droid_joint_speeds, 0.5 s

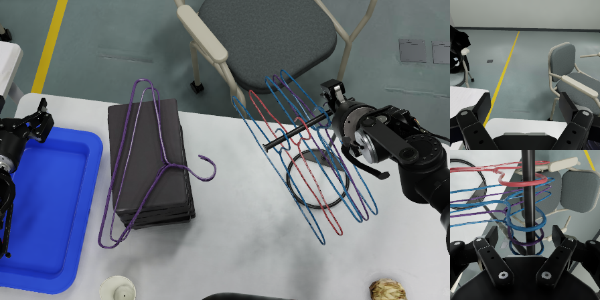R joints 111 -16 -43 68 42 -7 -25, 532 -122 324, 52 18 -83, 67 52 53, 79. L joints -8 41 -81 -71 -55 4 6, 484 518 272, 95 9 -29, 9 -100 0, 87. Camera 78 22 1250, 34 6 -94, 16 -99 0

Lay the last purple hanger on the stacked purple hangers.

[0.00, -0.01, 0.00, 0.00, 0.01, 0.01, 0.00, 0.55, 0.00, 0.00, 0.00, 0.00, 0.00, 0.00, 0.00, 0.00]
